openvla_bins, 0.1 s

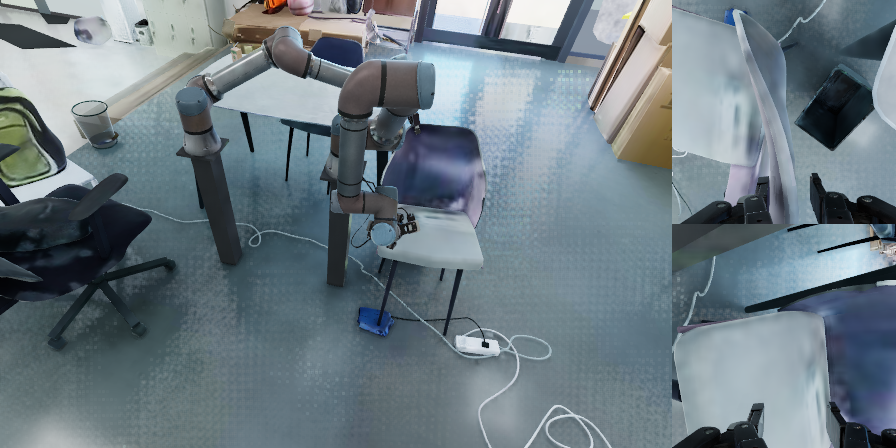R 250 24 1469, 34 -3 94, 26 -96 -13, 53. L 360 -420 1653, 34 84 42, -7 -42 90, 36. Camera 1634, 4 -71 -71

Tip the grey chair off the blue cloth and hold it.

126 132 130 128 128 128 156 128 126 131 127 128 128 0
